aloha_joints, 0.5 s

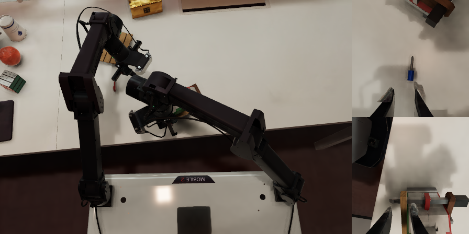R joints 60 135 133 -87 3 -53, 239 91 103, 2 -2 -100, 92 39 1, 20. L joints -6 137 128 -89 27 119, 424 182 70, -22 -45 -86, -85 52 -5, 26. Camera -36 55 902, 33 0 -95, -3 -100 -1
[-0.099, 2.400, 2.228, -1.549, 0.475, 2.080, 0.29, 1.053, 2.365, 2.328, -1.515, 0.049, -0.924, 0.23]

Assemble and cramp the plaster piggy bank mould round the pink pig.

[-0.125, 2.394, 2.198, -1.512, 0.377, 2.097, 0.30, 1.053, 2.365, 2.328, -1.515, 0.049, -0.924, 0.25]
